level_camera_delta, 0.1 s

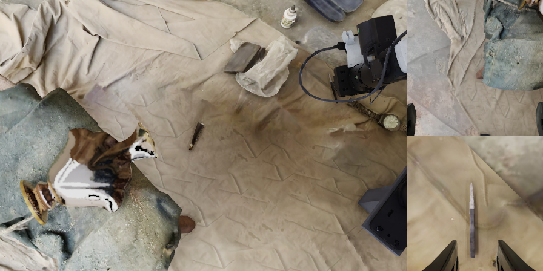R 337 829 323, -5 97 23, 99 2 17, 33. L -176 394 -191, -35 89 30, 64 0 77, 98. Camera 888, 0 97 23, 100 0 0

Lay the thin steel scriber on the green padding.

R497509498500500499499 L500500500
